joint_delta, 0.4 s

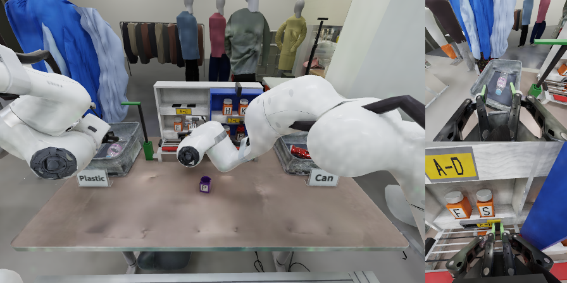R joints 34 42 9 -87 -106 137 125, 701 68 80, 92 -2 -38, -2 -100 1, 14. L joints 16 -28 -18 -154 128 159 -144, 516 419 206, 87 34 -35, 36 -93 0, 59. Camera -58 15 561, 83 -3 -55, -2 -100 2

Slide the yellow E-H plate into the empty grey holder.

R503513502519493509493486 L500500500500500500500499
